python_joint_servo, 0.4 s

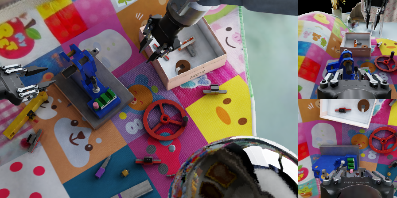R joints -119 -44 84 102 -131 19 49, 479 -92 236, 11 41 -90, -95 -21 -21, 29. L joints -19 -24 58 -92 -54 9 50, 524 143 232, 22 -79 -57, -97 -20 -11, 37. Camera 33 93 1113, 35 -15 -92, -40 -92 0
right.servo_j([-2.071, -0.762, 1.467, 1.783, -2.290, 0.334, 0.863])
right.gripper.move(0.029)
left.servo_j([-0.339, -0.413, 1.004, -1.601, -0.941, 0.158, 0.879])
left.gripper.move(0.037)

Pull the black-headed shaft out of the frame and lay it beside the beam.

left.servo_j([-0.254, -0.401, 1.010, -1.586, -1.036, 0.125, 0.807])
left.gripper.move(0.038)
